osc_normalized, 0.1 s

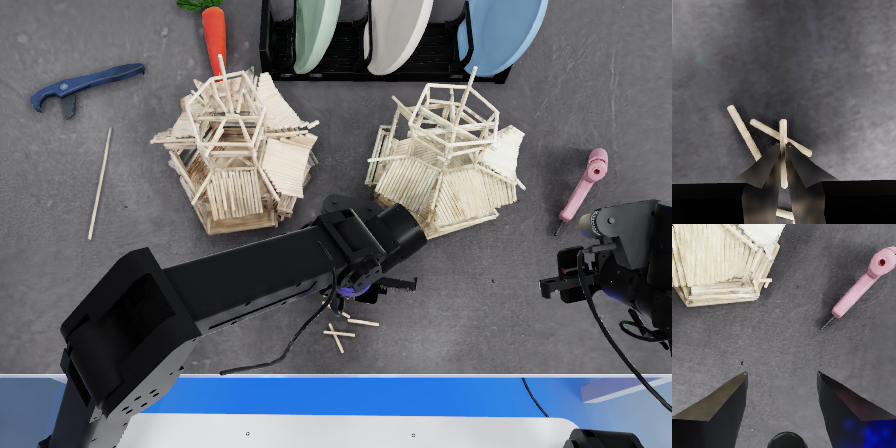R 247 -296 170, 56 12 -82, 21 -98 0, 43. L 259 -25 15, 19 -3 -98, -18 -98 0, 3. Camera -3 10 848, 39 -2 -92, 0 -100 2

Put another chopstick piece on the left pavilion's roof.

[0.000, 0.000, 0.000, 0.000, 0.000, 0.000, 0.04, 0.002, -0.001, 0.061, 0.000, 0.000, 0.000, 1.00]
